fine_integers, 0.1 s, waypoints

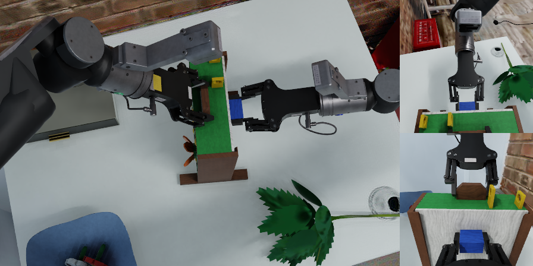R 421 -133 157, 20 97 -15, 98 -19 2, 36. L 433 -71 221, -12 -63 -77, -98 19 0, 52. Camera 157 14 980, 28 -8 -96, -28 -96 0
42073,-13309,15749,-14667,-12212,-12804,3601,43279,-7112,22084,16117,-19623,5879,5201

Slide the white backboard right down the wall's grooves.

41985,-13301,15346,-14772,-12219,-12701,5530,43260,-7156,22117,16118,-19629,5923,3518
